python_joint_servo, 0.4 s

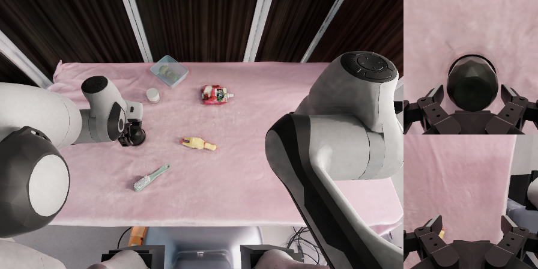R joints 1 -41 1 -155 1 112 45, 320 -238 300, -3 0 -100, -100 -3 3, 85. L joints 1 17 2 -139 -1 156 46, 492 278 51, 0 1 -100, -100 -3 0, 85. Camera 126 -18 869, 40 1 -92, 0 -100 -2
right.servo_j([0.014, -0.713, 0.019, -2.697, 0.017, 1.954, 0.781])
right.gripper.move(0.085)
left.servo_j([0.010, 0.294, 0.043, -2.424, -0.009, 2.721, 0.808])
left.gripper.move(0.085)

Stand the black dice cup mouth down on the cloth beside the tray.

left.servo_j([0.010, 0.337, 0.034, -2.416, -0.019, 2.755, 0.808])
